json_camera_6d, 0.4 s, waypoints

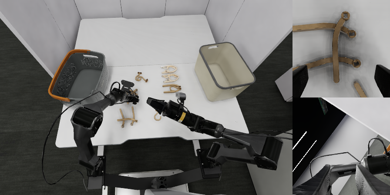R 17 14 671, -90 -43 -8, -4 -10 99, 34. L -110 1 1044, 14 7 99, 94 30 -16, 89. Camera 993, 0 -48 -88
{"right": {"position": [0.017, 0.014, 0.671], "rotation": [0.437, -0.897, -0.071, -0.037, -0.097, 0.995], "gripper": 0.034}, "left": {"position": [-0.110, 0.001, 1.044], "rotation": [0.308, -0.951, 0.028, 0.941, 0.300, -0.157], "gripper": 0.089}}

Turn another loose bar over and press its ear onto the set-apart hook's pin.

{"right": {"position": [0.017, 0.015, 0.672], "rotation": [0.436, -0.897, -0.072, -0.037, -0.097, 0.995], "gripper": 0.033}, "left": {"position": [-0.117, -0.010, 1.047], "rotation": [0.260, -0.965, -0.013, 0.955, 0.260, -0.140], "gripper": 0.090}}
